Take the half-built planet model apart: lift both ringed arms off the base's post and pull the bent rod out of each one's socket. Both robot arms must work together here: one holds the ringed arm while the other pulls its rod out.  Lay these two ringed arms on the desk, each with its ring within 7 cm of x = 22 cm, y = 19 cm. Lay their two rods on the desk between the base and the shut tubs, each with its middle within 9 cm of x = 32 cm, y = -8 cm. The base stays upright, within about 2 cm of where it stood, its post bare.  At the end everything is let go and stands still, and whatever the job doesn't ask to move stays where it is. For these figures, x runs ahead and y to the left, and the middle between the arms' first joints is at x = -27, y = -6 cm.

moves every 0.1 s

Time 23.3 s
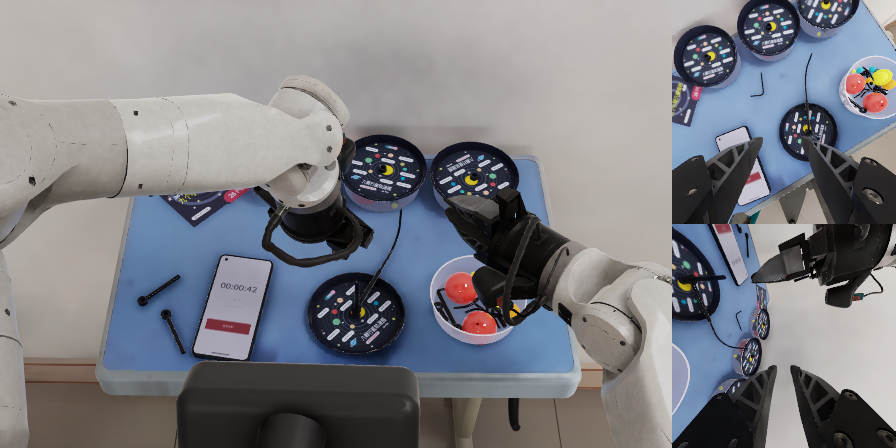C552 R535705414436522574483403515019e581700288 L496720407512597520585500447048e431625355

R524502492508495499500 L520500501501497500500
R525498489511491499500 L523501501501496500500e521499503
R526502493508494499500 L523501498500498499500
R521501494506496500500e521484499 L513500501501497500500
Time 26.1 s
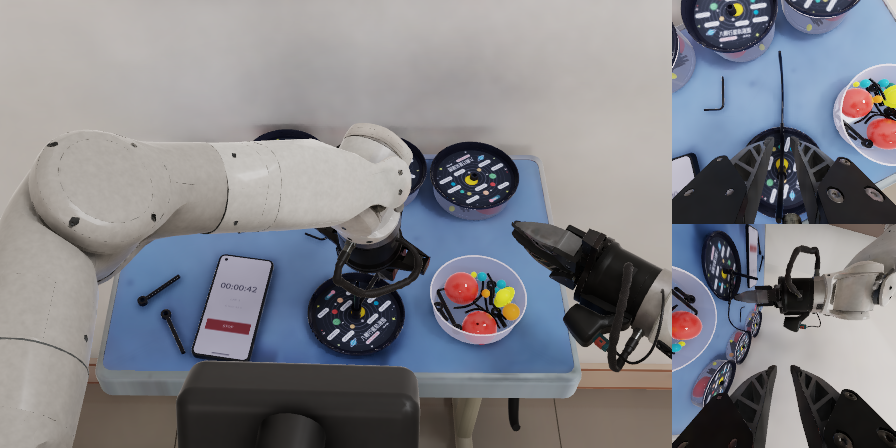C552 R552704406422506562480403484019e598685288 L512738410512597522588500453020e448639357

L501510503
L501509503
L500508501
L499507501
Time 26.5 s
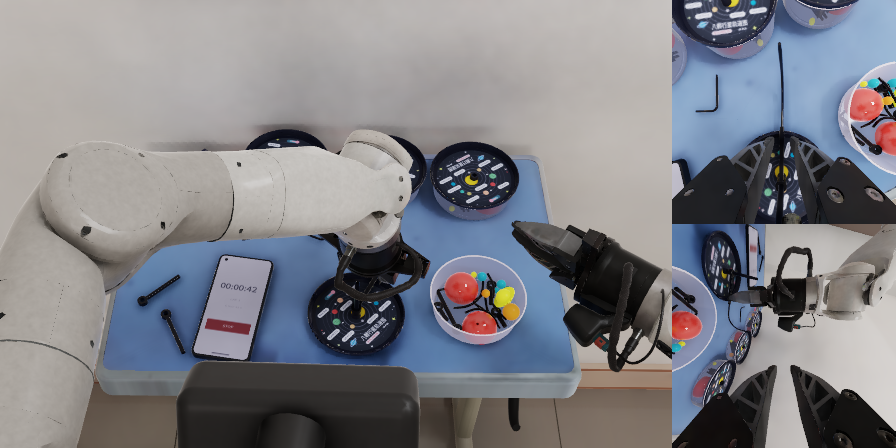C552 R552704406422506562480403484019e598685288 L512741411512597522588500453020e450642357

L500505501
L500505502
L500505502
L499505501
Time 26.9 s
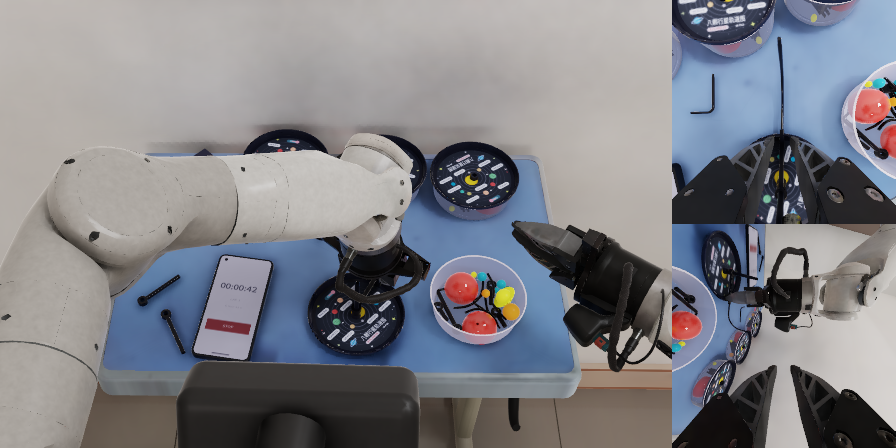C552 R552704406422506562480403484019e598685288 L513743412512597522588500453020e450643357

L499503500500501500480
L499502500500501500480
L499502500500501500492
hold
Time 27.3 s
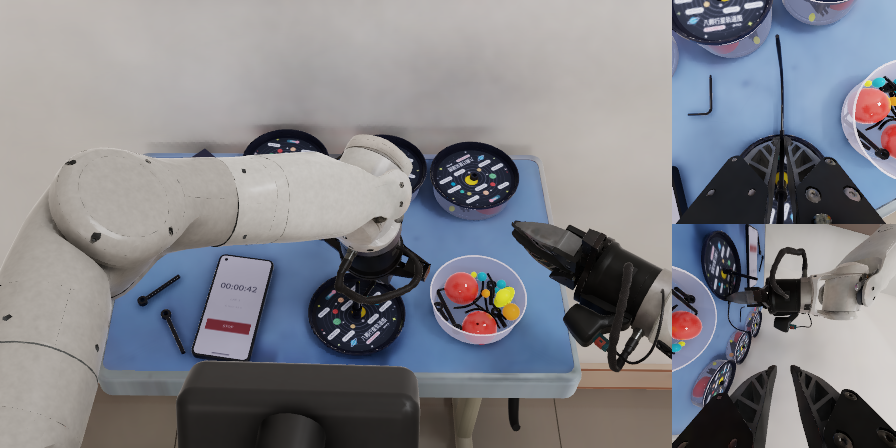C552 R552704406422506562480403484019e598685288 L513744412513597522588500452004e450644357

hold
L499501500
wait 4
L499500500503500499497
L499498500505500498497
R498501500 L499494499503500499497
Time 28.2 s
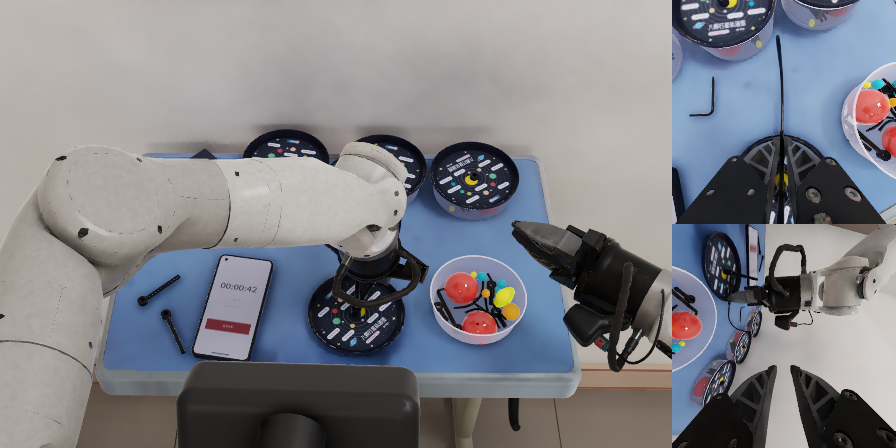C552 R552704406422506562480403484019e598684288 L513744412514596526588500452004e448643357

R495501501e504494503 L500491499
R489503502e503495505 L502479501
R484504502 L502468502
R481505503 L503461503
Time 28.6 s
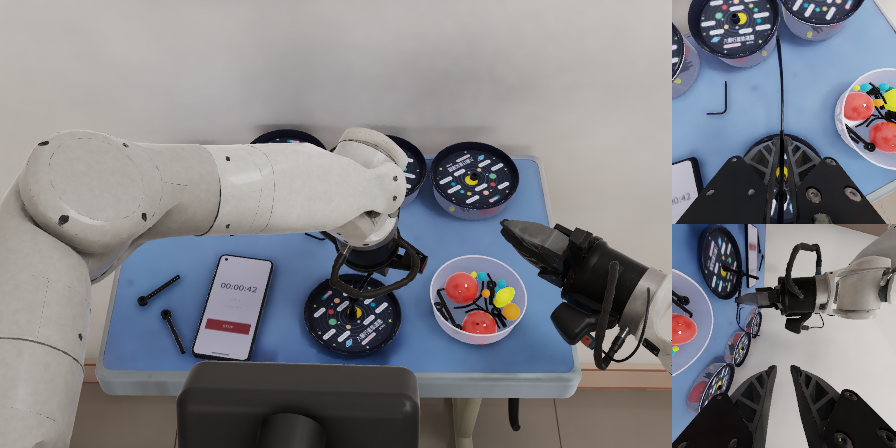C552 R548705407422506563480403484019e598684289 L512736412513596525588500453004e446638357

R480504504 L503461502
R480504504 L503464502502503498497e486486499
R480504504 L504467502502505496497e483489498
R480505504 L504475502502510493497
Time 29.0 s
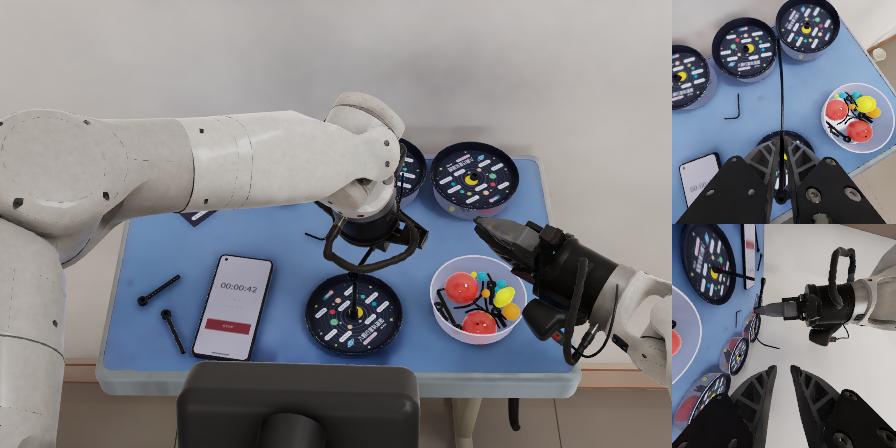C552 R541706409422506563480403484019e596687291 L512724412518595526585498447004e440633357

R480505504 L505480503503514491497
R480504504e495503507 L502485503502516490497
R480504504e495503507 L504486502502517490497
R481504503 L502487503503515491497
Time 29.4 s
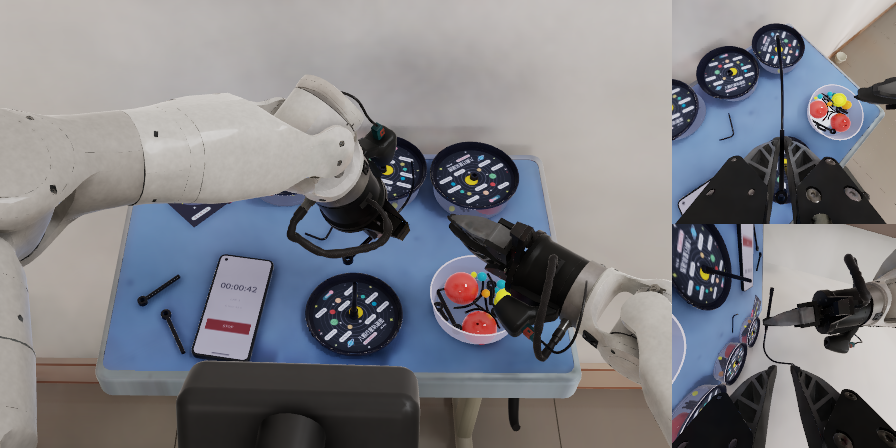C552 R534708411422505563480403484019e593689294 L513719413536591522570489429004e431632356

R483504502 L503488502503513492497
R487503502 L503489503502510493497
R492502501 L501492503501505496497
R494502501 L500493504501504497497
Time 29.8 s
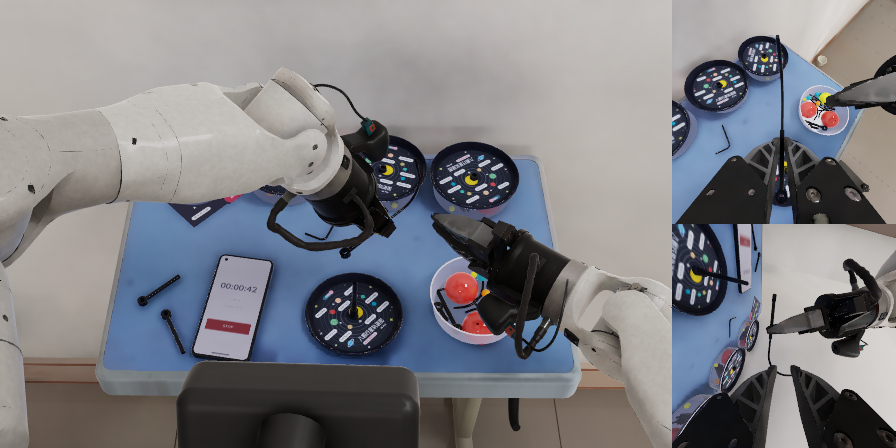C552 R530709412422505562480403484019e592690295 L513717413545587518559485421004e428632355

R493503501 L502492503502506496497
R492503501 L501492504502505496497
R493503502 L501492504502505496497
R493503502 L501492504502505496497
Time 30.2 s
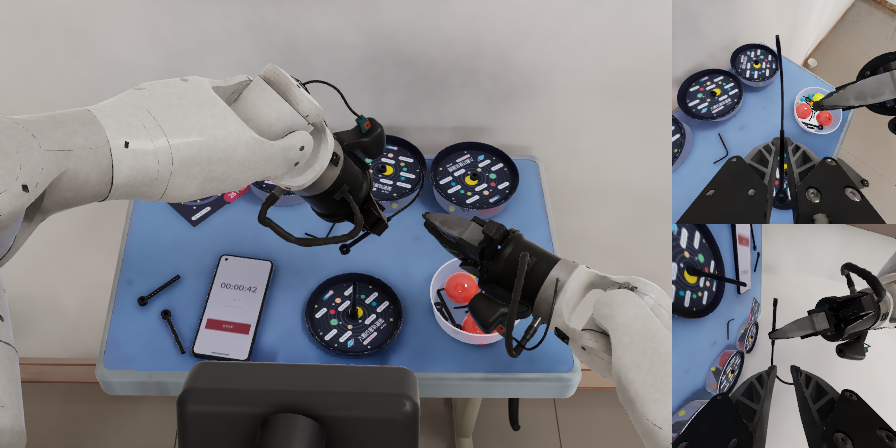C552 R527709413422505562480403483019e590691296 L514716413551585515552484416004e426632355

R495503501 L500493504501504497497
R496503501 L501493503501503497497
R497502501 L502494504
R498502500 L501495503
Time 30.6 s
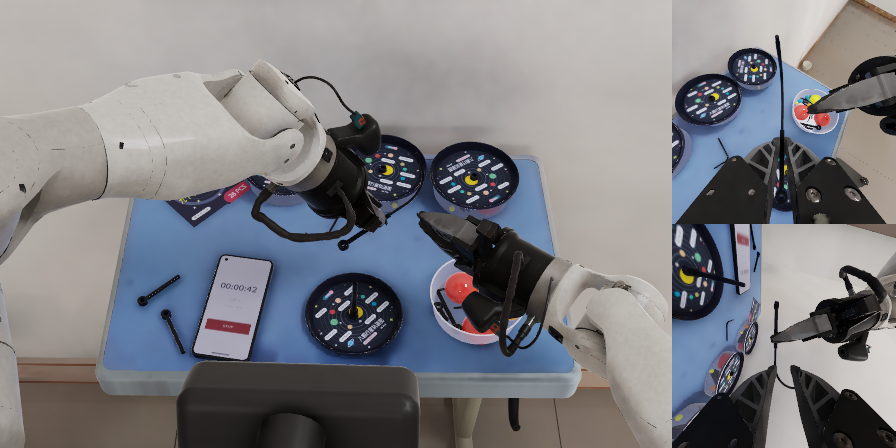C552 R526709413422505562480403483019e590692297 L513715414554583513548483414004e426632355

R499502500 L501495502
R499502500 L502496501
R499502500 L502496501
R499502499 L501496501
L501497501
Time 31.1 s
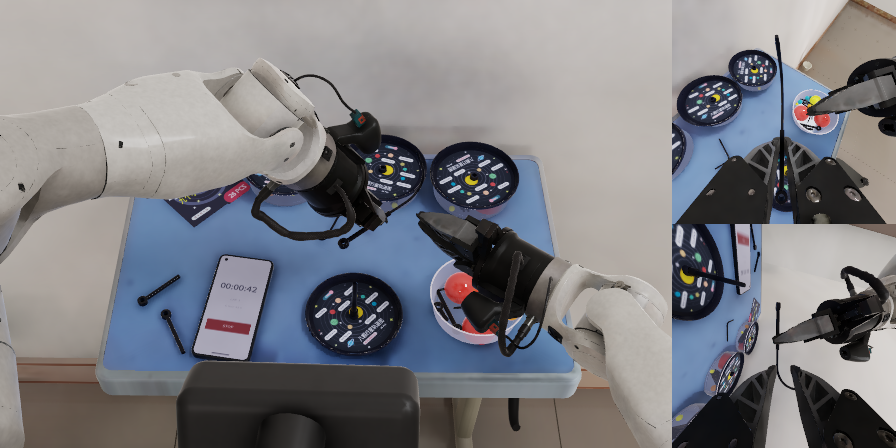C552 R526709413422505562480403484019e590692297 L514714414554583514548483414004e426632355

L501498501
hold
hold
R497502502
R494503505500499501500
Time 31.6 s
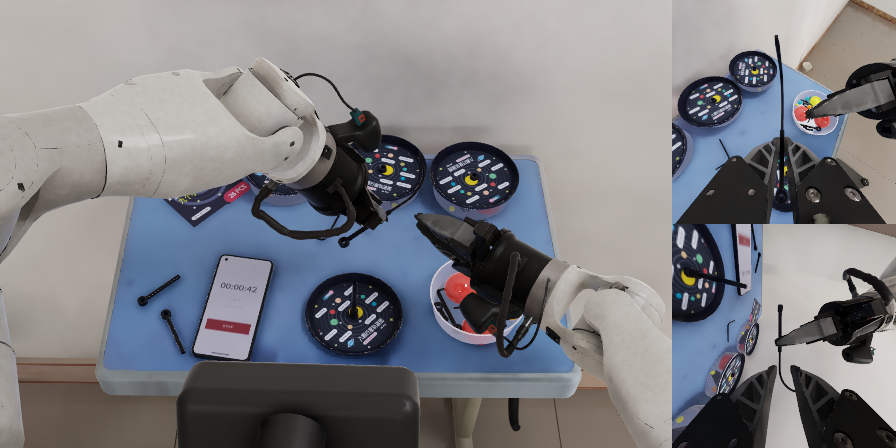C552 R525710414422506562480403484019e589692297 L514714414554583514548483414004e425632355

R491503508
R490502509499499501500
R491502508
R494502507
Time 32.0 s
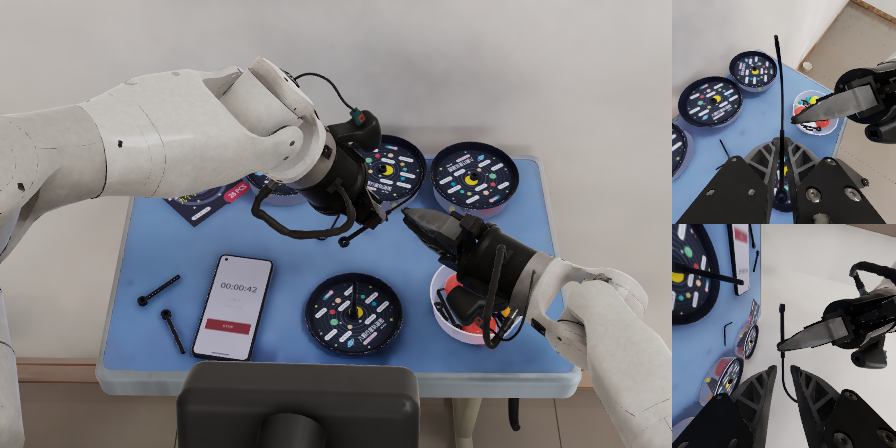C552 R521711417421505561481403484019e586693301 L514714414554583514548483414004e425632355

R495501506
R495500505
R495500505499500501500
R495501504
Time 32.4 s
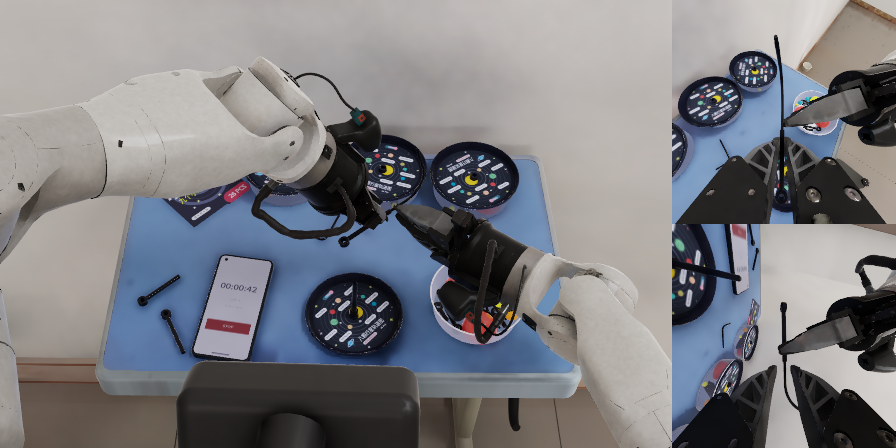C552 R519712419421505561482403485019e584694303 L514714414554583514548483414004e426632355

R497500504
R498500503
R499500502
R499500501500500500481
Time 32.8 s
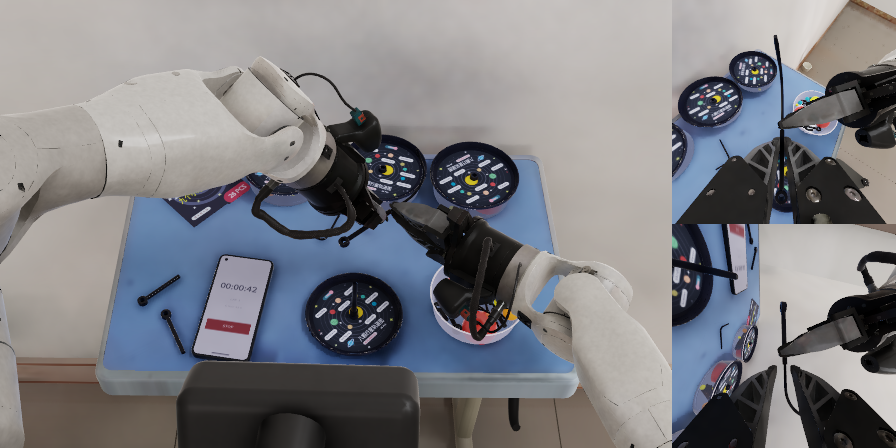C552 R518712419421505561482403485014e583694304 L514714414554583514548483414004e426631355

R500500501500500500481
R500500501500500500492
hold
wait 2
R502501502
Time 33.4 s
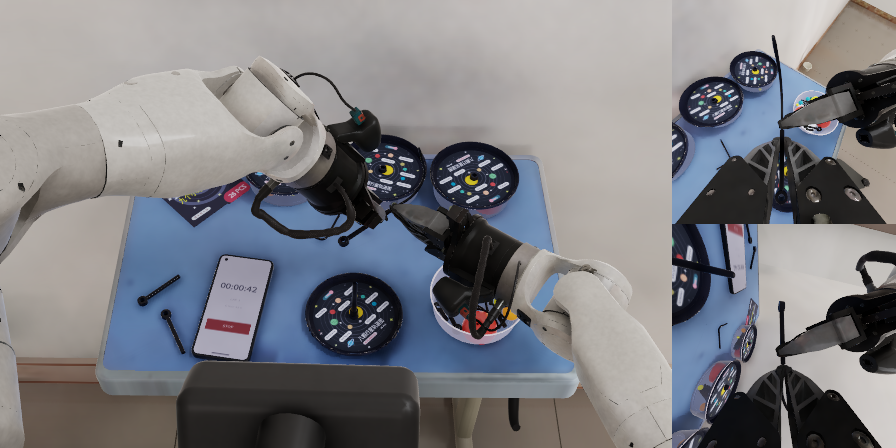C552 R518711420421505561483403485002e583694304 L514714414554583514548483414004e426631355

R504500503
R507499505
R509499506
R509498506
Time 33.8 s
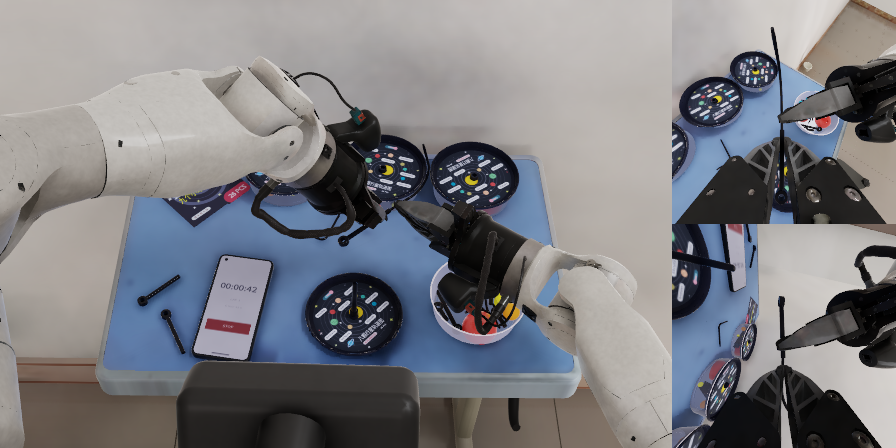C552 R520711421421505561483403485002e583694305 L514714414554583514548483414004e426631355

R508499505
R506497503
R505495503
R505494504
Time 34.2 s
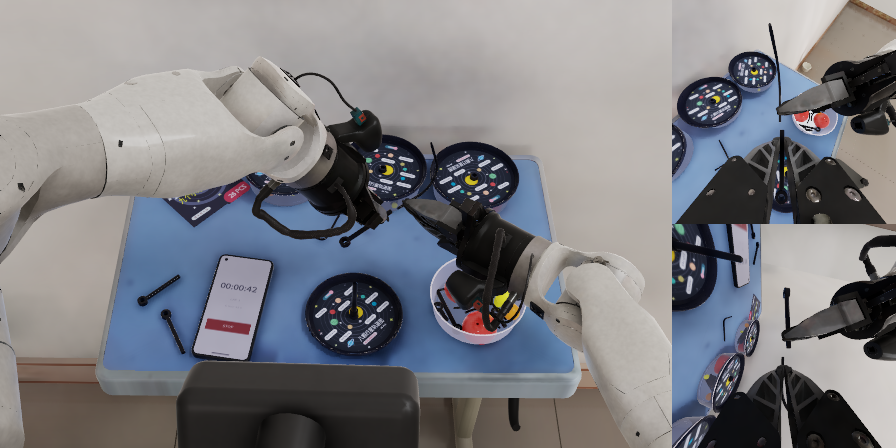C552 R522712422421506561482403486002e584693306 L514714414554583514548483414004e426631355

R504494504
R503495502
R502495501
R501495501
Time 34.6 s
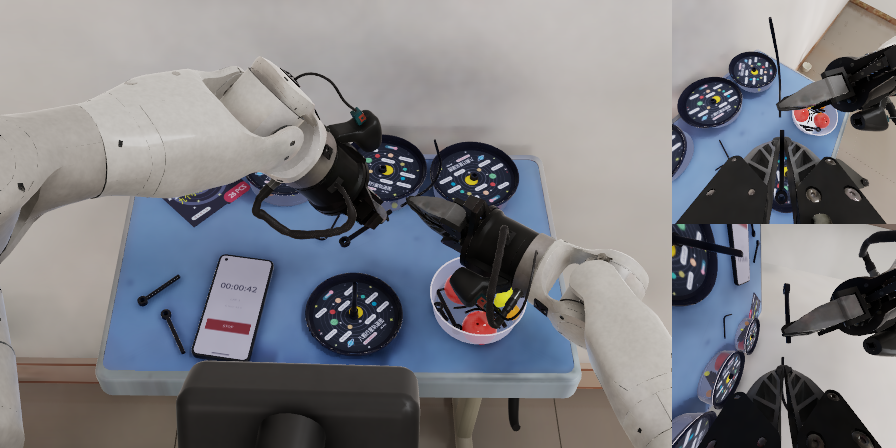C552 R523711423421506561482403486002e584693306 L514714414554583514548483414004e426631355

R501495501
R501496501
R500496500
R500497500
R500498500
hold
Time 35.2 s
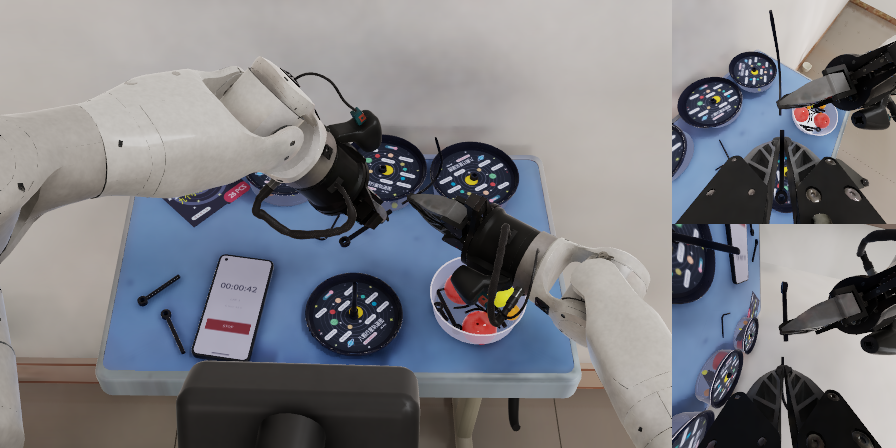C552 R523711423421505561482403485002e584693306 L514714414554583514548483414004e425631355

hold
R496499500498501500499 L492502501500499501497
R493498500496503499499 L484503501500498502497
R488498500492505499499 L472505502499496503497
R484499499489506500499 L467506502499494504497
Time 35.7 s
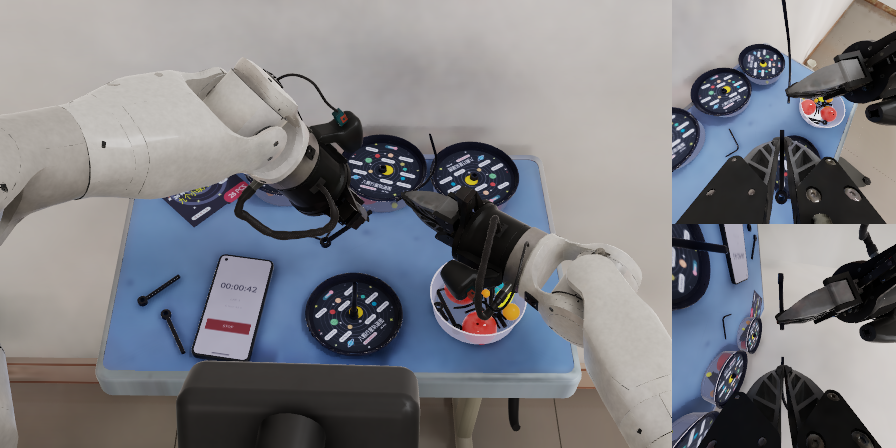C552 R521710424425512565481402495002e583694305 L506715415551585516552484416004e422631354

R483497499490506500499 L468506503499494504497
R481498499490506500499 L470506501499495503497
R480499499488507500499 L466507502499495504497e482504493
R481499498490506500499 L470507502499495503497e484504494
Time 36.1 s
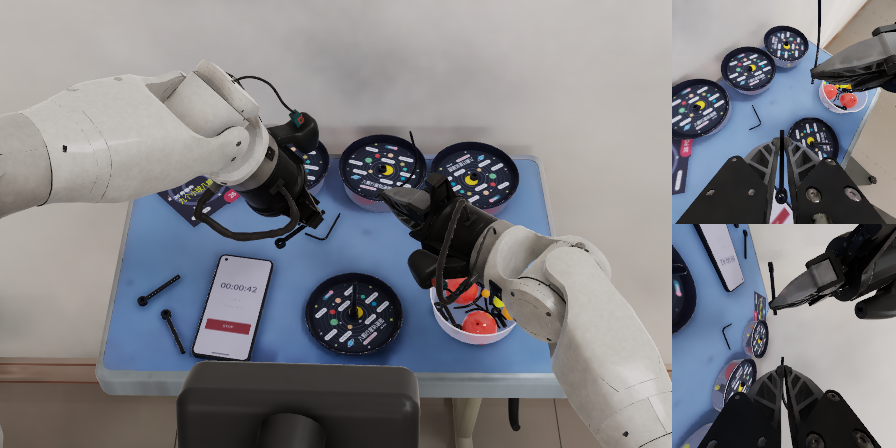C552 R514710424432523569481403513002e580696304 L492718417544588519560487421004e415631351

R480499498489506500499 L473507501499495502497
R479502499486508500499 L469508501499495503497
R482499499490506500499 L475505502499496503497
R480500499490506500499 L476506502499496503497
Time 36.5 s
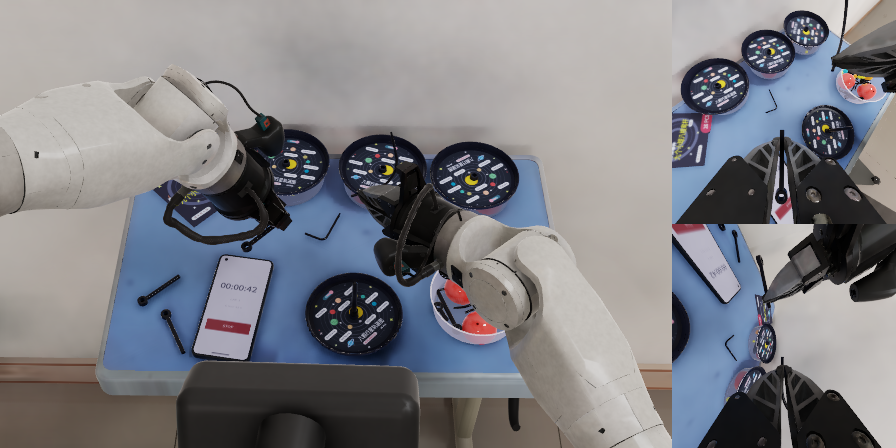C552 R508711425440535572483407531002e576698306 L482721418540590521565488425004e411631349

R478505500485508500499 L470507502499495503497
R480501498490504501499 L476506501500496502497
R482502500491505500499 L479505502500497502497
R481510500486509499499 L475507502499496503497
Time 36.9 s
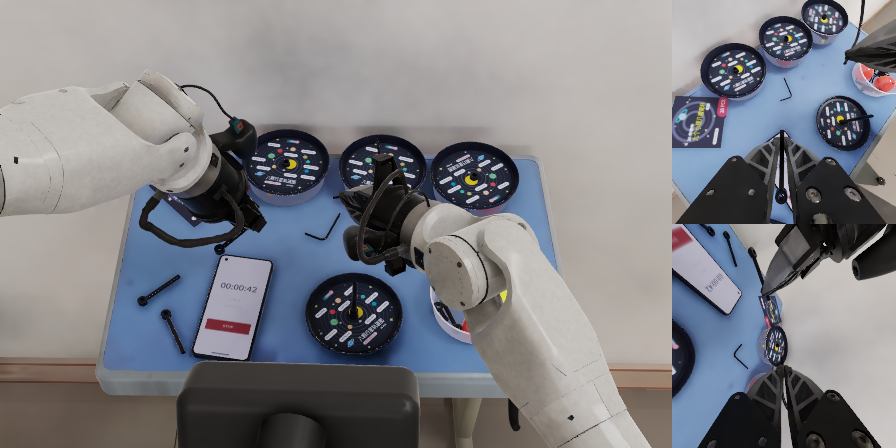C552 R501714425447547570488414549002e569699311 L472723420535591522570491429004e407632348

R475512499483509499499 L467510503499494504497
R479515500483510499499 L469510503499494504497
R481517500483510499499 L470511502499495503497
R482519499483510499499 L471512502499495503497
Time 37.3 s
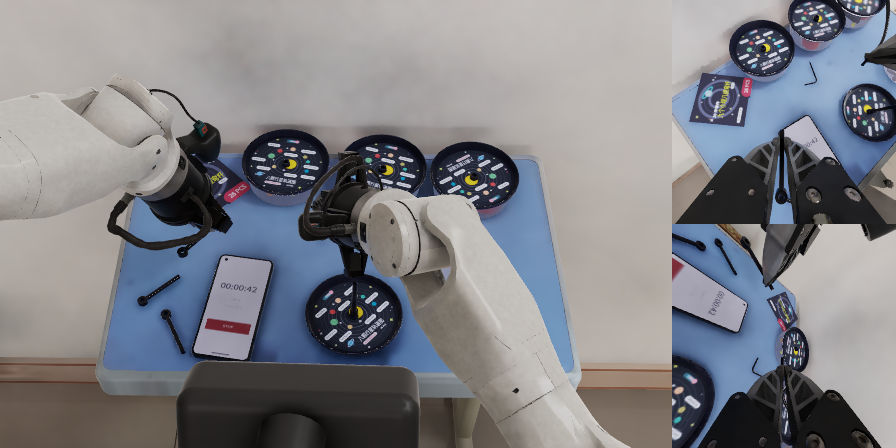C552 R494720425457564564497429570002e558699318 L459727421528593524575494434004e405632346

R486521500483510499499 L472513501499495503497
R488523500483510499499 L474514501499495503497
R491524500483510499499 L475516501499495503497
R492524499483510499499 L477516502499495503497
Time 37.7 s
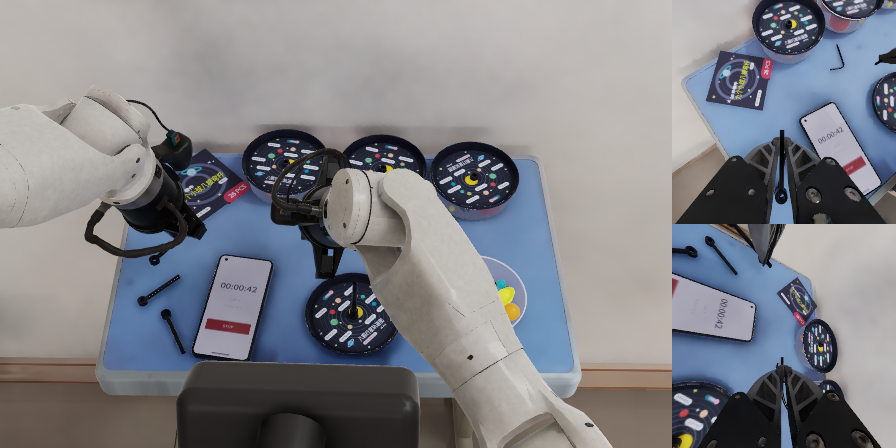C552 R490729425466578552509448585002e549696325 L449733423522594525580497440004e403635346

R495525499483510499499 L480518501499496503497
R496524499484509499499 L484518501500496503497
R498516500489506499499 L491513500500497502497
R499512500493504499499 L496511500
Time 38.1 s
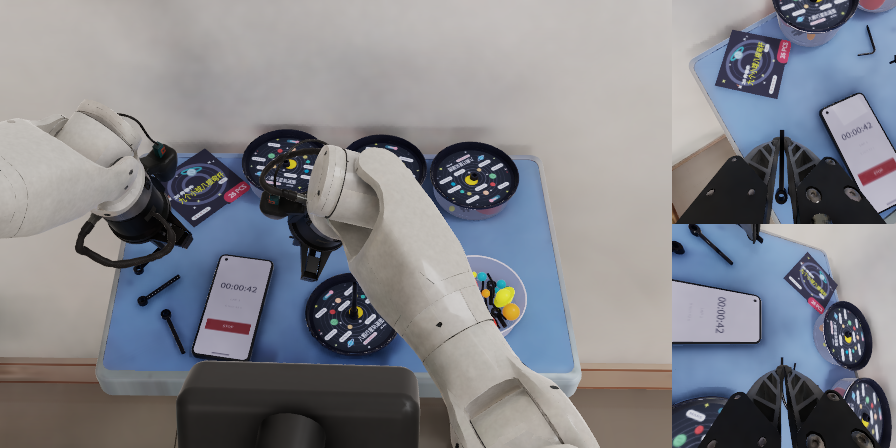C552 R489737425471587540518464592002e542691331 L443738423518595526583500444004e403637346

R499512499494503500499 L497512500499499500497
R498512498494503500499 L496513499
R499510499495503500499 L498510499500499501497
R498505499497501500499 L499505499
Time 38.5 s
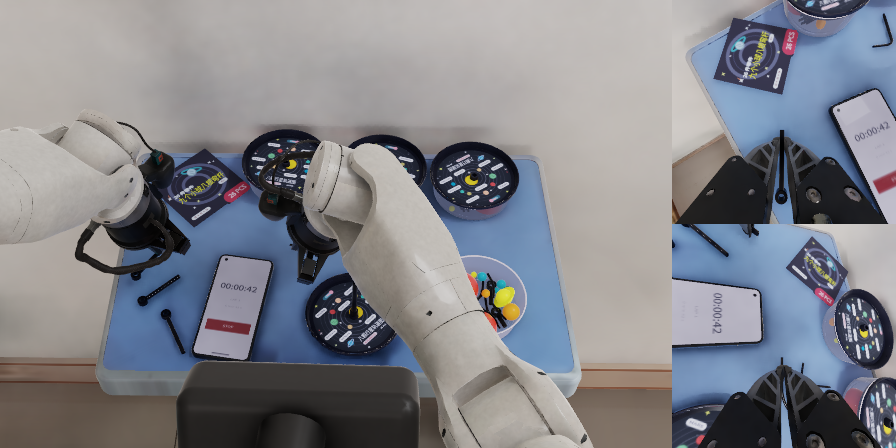C552 R489741425473590535521470593002e539689332 L442742424516595526583501445004e404639347

R499504500 L501505499
R499505500 L501506500e505499503
R499507499 L501507499e505500503
R498507498 L500505500
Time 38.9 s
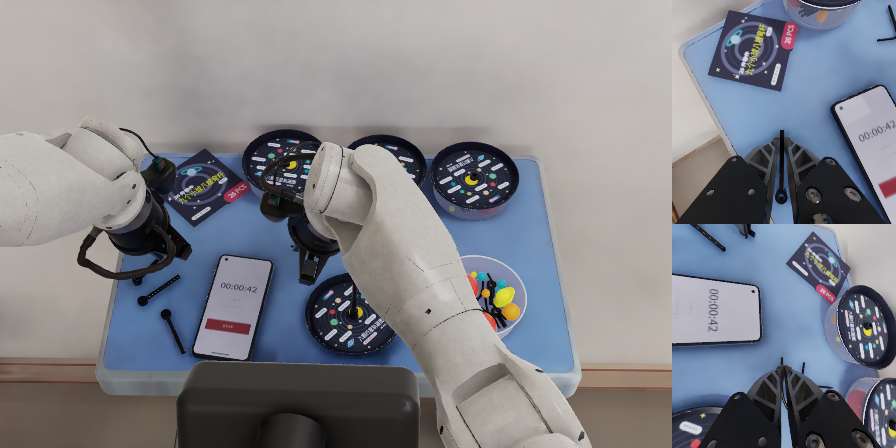C552 R489743425473590535521470593002e539689333 L442744424516595525583501445004e406639347

R498506498 L501504500
R498504498 L501504499
R498503499 L501503499
R498503499499501500519 L501502499500500499517
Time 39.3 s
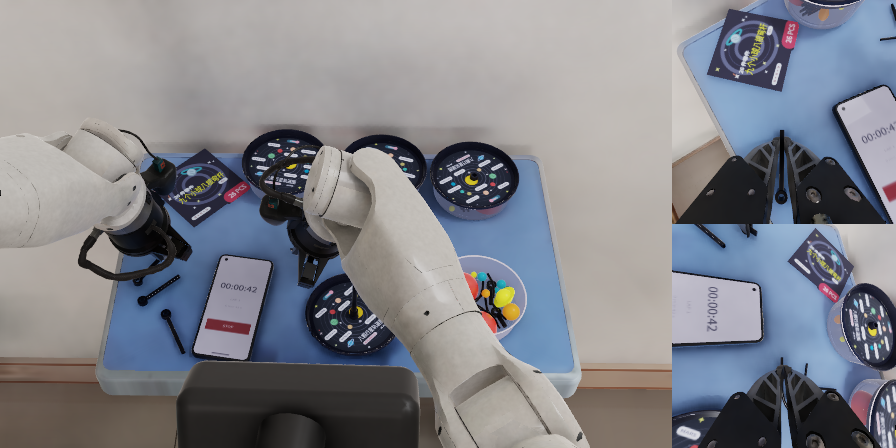C552 R489744425473590534522471593004e539689332 L442745424516595526584501445006e406640347

R499502498499501500519 L501502499499500499517
R499501499500500500514 L500502499499500500513
hold
hold
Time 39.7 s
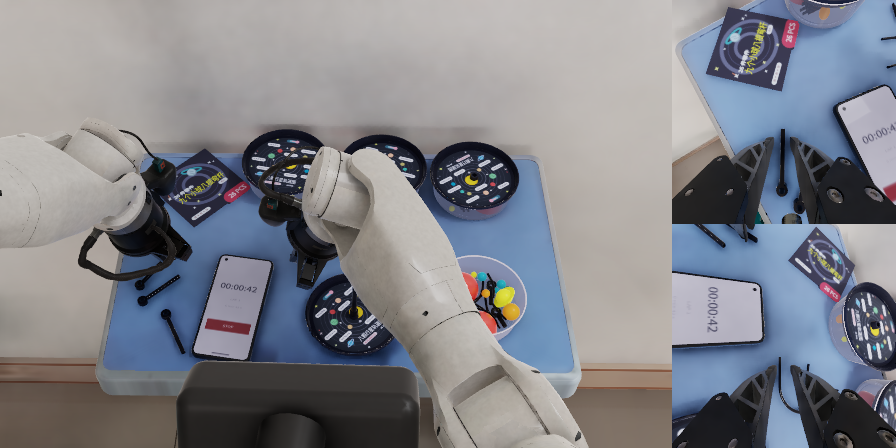C552 R488745425473590534522471593019e538689332 L442745424516595525584500445020e406639347

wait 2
R500494500 L501495500
R500488500 L501489500
R503472500504500502500 L499471501505499498500
R506458500508501504500 L497457501510499496500
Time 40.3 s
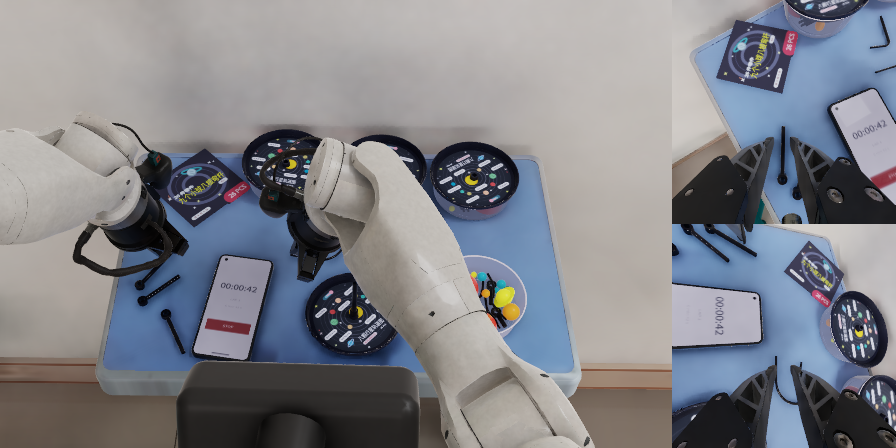C552 R489737425472588537523469592019e541690331 L441739423517594529584501446020e401637344

R515451496512501506500 L496447497515499494500
R523449493514501508500 L496444493518500494500
R532455491515502508500 L493451490517500494500e460500452
R534460489514502508500 L493458489515500494500e467507454
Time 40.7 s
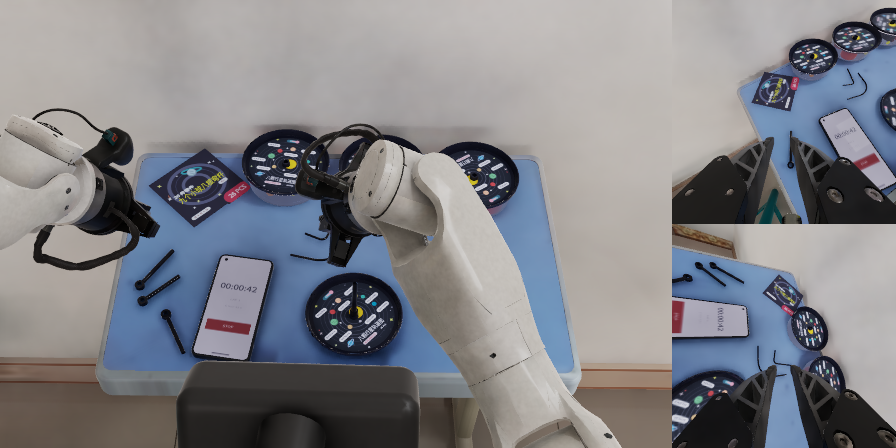C552 R499718422465576554529453584019e553697323 L437719421524583550585506448020e386632329

R524477491509501505500 L495477493508500496500
R511490496504501502500 L501490498503500499500
R504496498502500501500 L502495501
R505496499 L500495501
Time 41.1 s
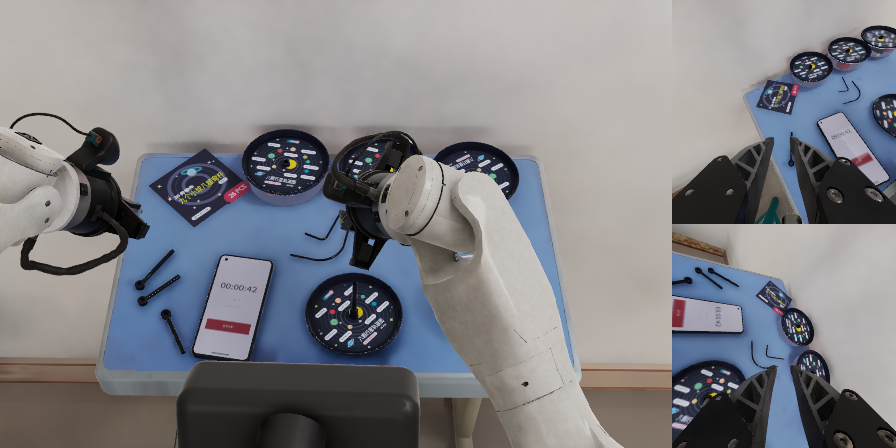C552 R504713420463571560531449580019e557700318 L436715419526580553585507448020e382633323

R506496498501500501500 L499495501501500499500
R504497499 L499496500
R502499499 L499496501
L500497501
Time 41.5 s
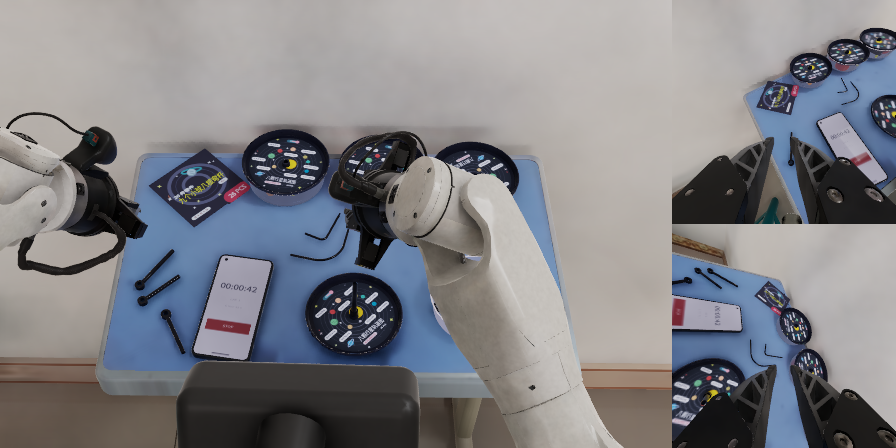C552 R505712420463571560531448580019e558700317 L436714419526580554585507448020e381633322

L500497502
L500498501
L500498501
L499498501
L500498501
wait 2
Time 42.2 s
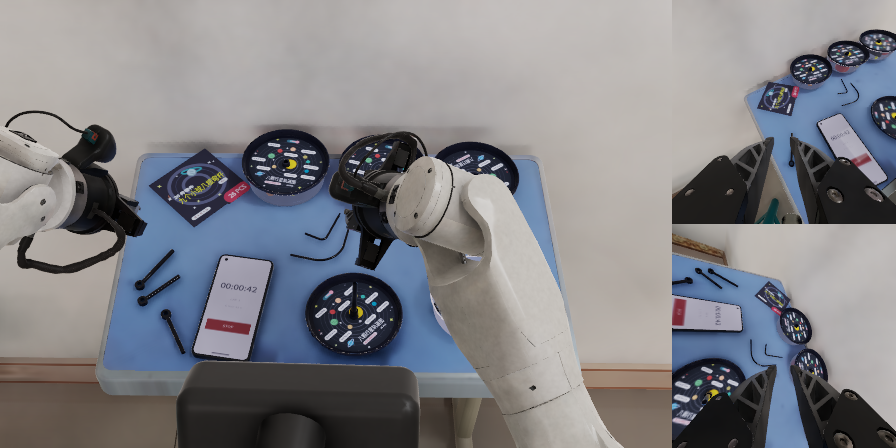C552 R505712420463571560531448580019e558700317 L436714419527580554585507448020e381633322

hold
hold
hold
hold
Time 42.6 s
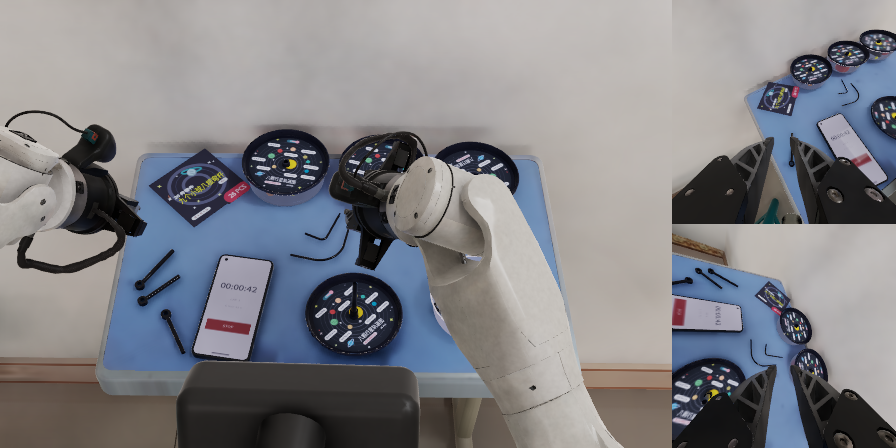C552 R505712420463571560531448580019e558700317 L436714419526580554585507448020e381633322

hold
hold
hold
hold
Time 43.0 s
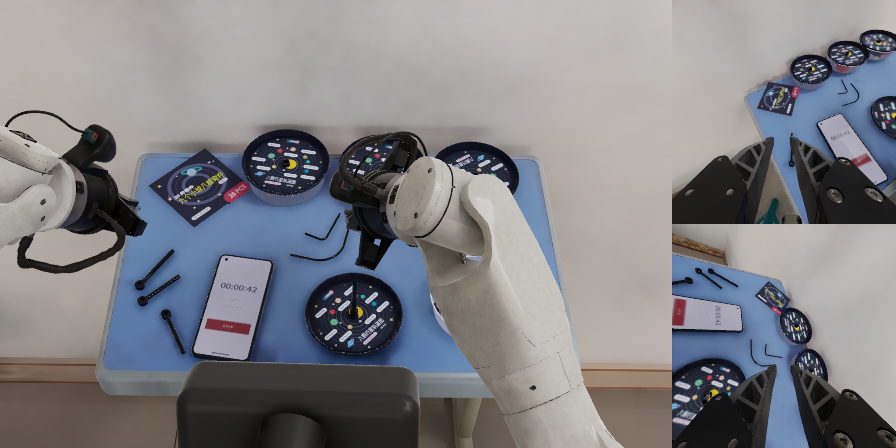C552 R505712420463571560531448580019e558700317 L436714419526580554585507448020e381633322

hold
hold
hold
hold
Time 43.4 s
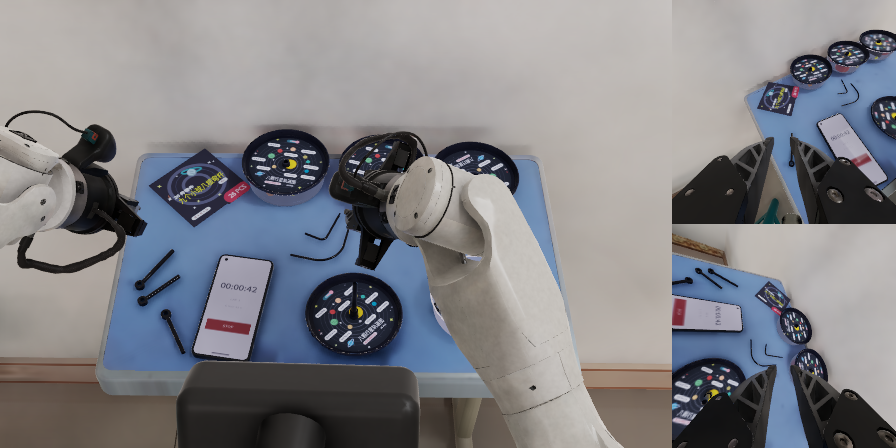C552 R505712420463571560531448580019e558700317 L436714419526580554585507448020e381633322

done
